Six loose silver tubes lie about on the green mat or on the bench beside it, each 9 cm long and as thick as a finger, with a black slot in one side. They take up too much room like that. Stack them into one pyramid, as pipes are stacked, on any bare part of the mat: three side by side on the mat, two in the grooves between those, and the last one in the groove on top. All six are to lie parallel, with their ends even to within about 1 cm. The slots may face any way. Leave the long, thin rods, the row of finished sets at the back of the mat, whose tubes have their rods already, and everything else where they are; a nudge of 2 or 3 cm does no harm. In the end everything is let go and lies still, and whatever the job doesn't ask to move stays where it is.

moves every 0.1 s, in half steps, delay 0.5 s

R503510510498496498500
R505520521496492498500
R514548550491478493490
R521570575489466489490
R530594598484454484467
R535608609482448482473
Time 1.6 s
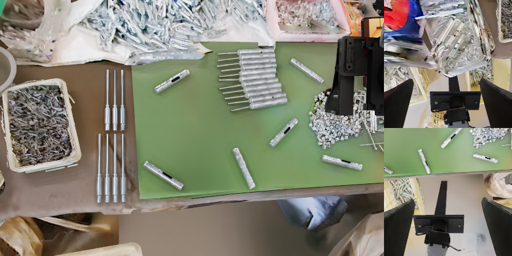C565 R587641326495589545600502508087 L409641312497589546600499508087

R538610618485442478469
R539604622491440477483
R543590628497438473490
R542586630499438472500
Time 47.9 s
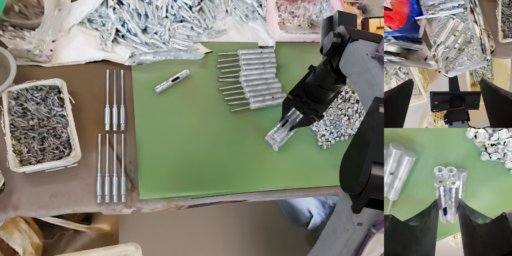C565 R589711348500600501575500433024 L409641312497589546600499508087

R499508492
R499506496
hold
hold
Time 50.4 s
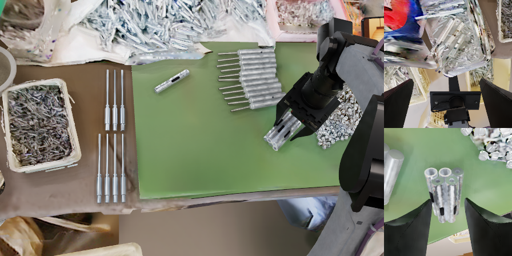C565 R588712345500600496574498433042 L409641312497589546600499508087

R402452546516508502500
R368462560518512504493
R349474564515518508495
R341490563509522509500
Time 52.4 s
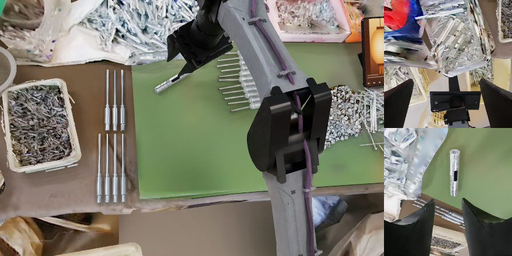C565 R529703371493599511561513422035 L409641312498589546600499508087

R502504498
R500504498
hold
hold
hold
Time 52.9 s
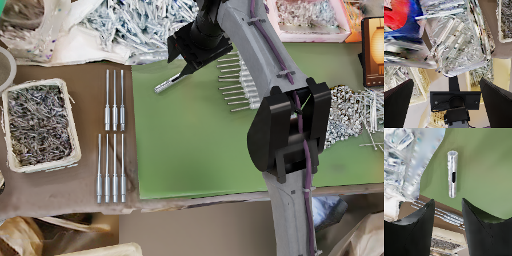C565 R529704370494599511561512422035 L409641312498589546600499508087

hold
R500506498
R498514498
R498534498
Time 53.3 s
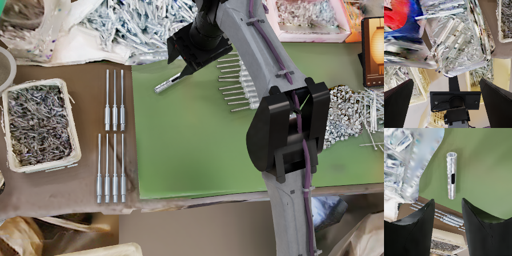C565 R530704370495599511561512421035 L409641312498589546600499508087

R496542501
R498538500
R498526502
R497504508506498503500
R497498508506498503500
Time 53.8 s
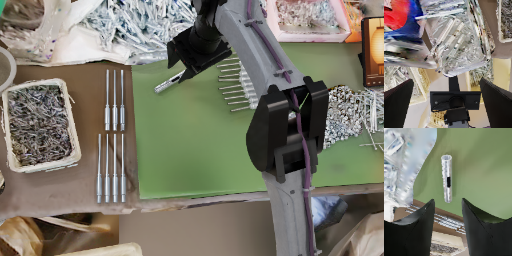C565 R530709369495600509561510421035 L409641312498589546600499508087

R497496508506498503500
R497496508506498503500
R497498508506498503500
R497498508506500503500
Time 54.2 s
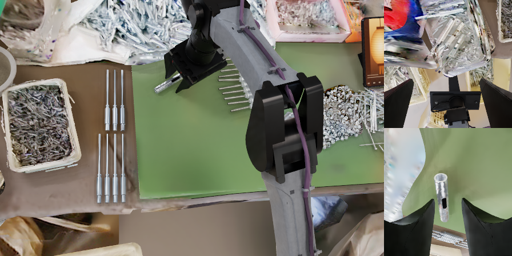C565 R530716368496600508561509421035 L409641312498589546600499508087

R497498508
R497498508
R497498508
R497498508
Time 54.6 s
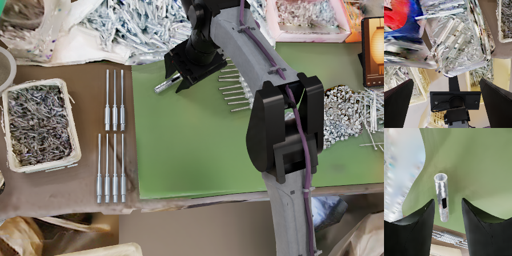C565 R530716368496600508561509421035 L409641312498589546600499508087

R497498508504498502465
R497498508504498502465
R495496507506498503484
R495496505504500502489
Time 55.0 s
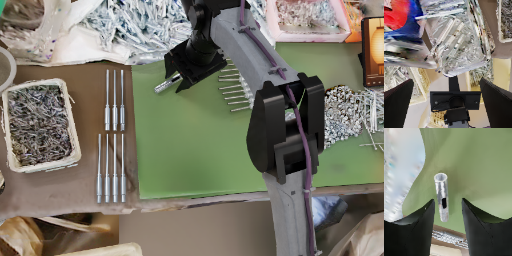C565 R530716368496600508561509421035 L409641312498589546600499508087

R498496502502500502489
R498496502502500502489
R495476507504498502490
R493456511506498503490
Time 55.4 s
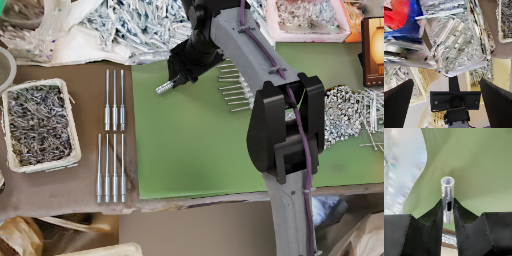C565 R530716369495599509561510422012 L409641312498589546600499508087

R507426507506498503490
R519400506508498503490
R558410491506494503490
R591416479508490501490
R636426462506488501490
R656442457504484499490
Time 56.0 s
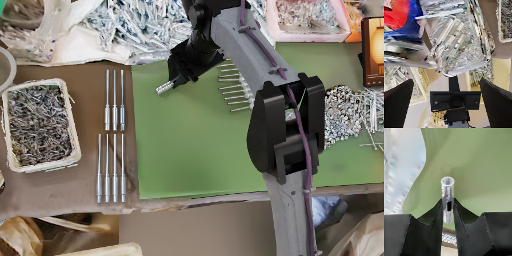C565 R530714368496600508561508421012 L409641312498589546600499508087

R661456450502480498490
R660464445502476496490
R654464445502474496490
R652462448505474495490
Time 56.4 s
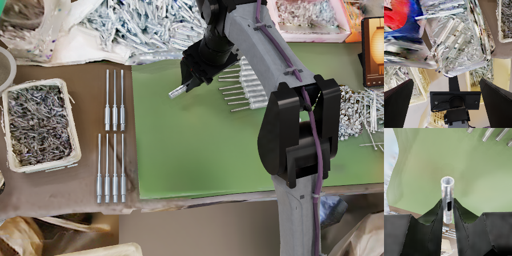C565 R542708362498600503563504422012 L409641312498589546600499508087

R626468461507476495490
R602474470507476495490
R563480484508480497490
R533484492508484497490
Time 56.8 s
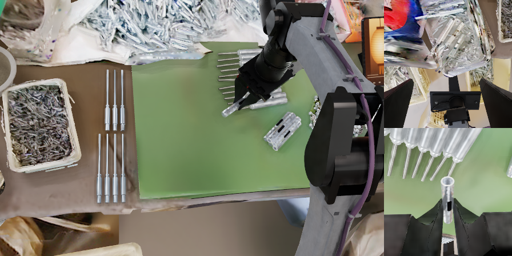C565 R569706352499600497566499425012 L409641312498589546600499508087

R516480500510490497490
R511474505510494497490
R509470507510496499490
R509468507510496499490
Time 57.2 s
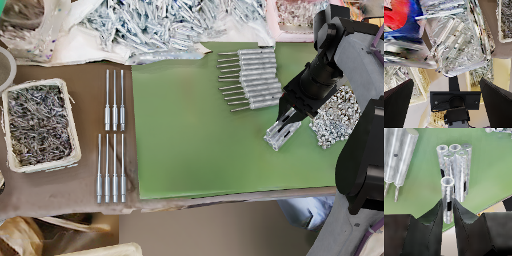C565 R587707345501600496571496430012 L409641312498589546600499508087

R509468507510496499490
R509468509510498499490
R505472507508498499490
R505482507506500499490
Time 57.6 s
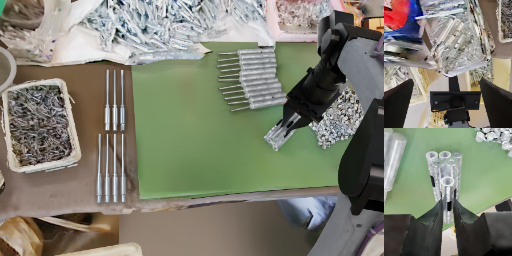C565 R587708344501600495573496432012 L409641312498589546600499508087

R503492504
R504496502
R504496502
R502498502
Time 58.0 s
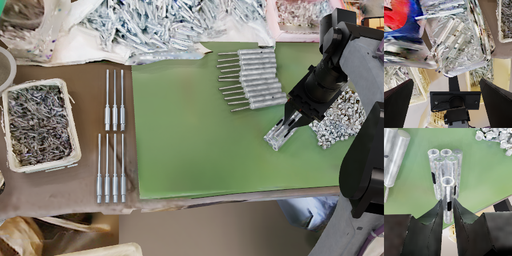C565 R587705345501600499575498433012 L409641312498589546600499508087

R501498504
R500498504
R500498504
R500498502
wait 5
R500504504
R501508506
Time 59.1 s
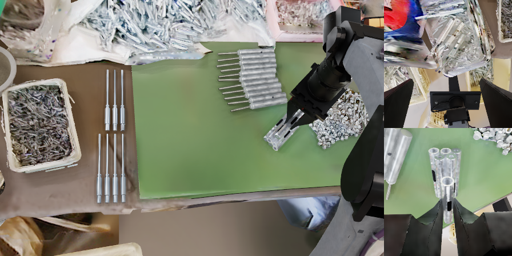C565 R588704346502600500574499433012 L409641312498589546600499508087

R503518508
R503530508
R501536504
R501542494494500501490
R500542486490500501490
R498544480488500502490
R499542478486500502490
R499542478486500502490
R499540478486500502490
